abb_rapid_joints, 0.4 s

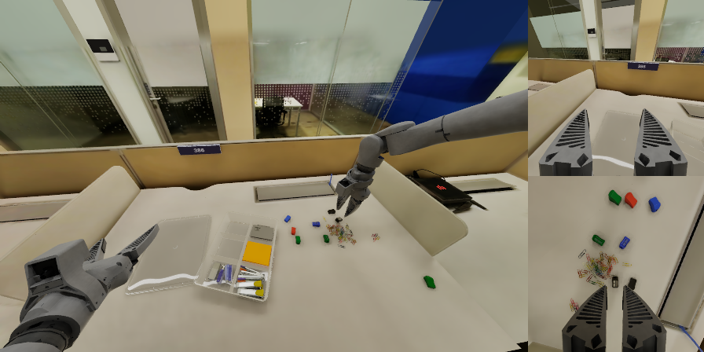R joints 73 -51 -155 -97 21 -2 52, 492 -341 78, 0 -1 -100, 91 41 0, 36. L joints 146 4 -26 -168 -34 5 18, 285 411 234, 86 32 -39, 35 -94 0, 119. Base. Camera 56 27 631, 78 0 -62, 0 -100 0
T_ROB_R: MoveAbsJ [72.9,-51.2,-154.6,-96.9,21.4,-2.4,52.3], vmax, fine, tool0;
T_ROB_R: g_MoveTo 36.2;
T_ROB_L: MoveAbsJ [145.6,3.9,-26.4,-167.6,-34.4,5.2,18.2], vmax, fine, tool0;
T_ROB_L: g_MoveTo 119.1;
Set_base [0.0,0.0,0.0];

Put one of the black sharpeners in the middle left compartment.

T_ROB_R: MoveAbsJ [71.6,-52.4,-152.9,-96.4,19.9,-2.4,52.8], vmax, fine, tool0;
T_ROB_R: g_MoveTo 36.1;
Set_base [-0.2,0.2,0.0];
